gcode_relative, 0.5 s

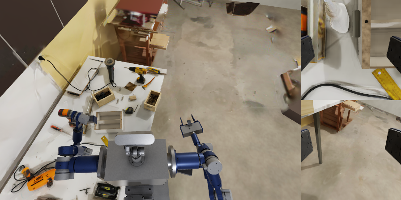R 405 -381 126, 92 5 -38, 15 -96 23, 86. L 382 399 138, 27 1 -96, 1 -100 -1, 86. Camera -175 -45 1332, 54 -3 -84, -4 -100 1

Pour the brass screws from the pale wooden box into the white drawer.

T1 G91 G1 X63.2 Y96.1 Z-9.4 A12.2 B2.0 C11.7 S86.0
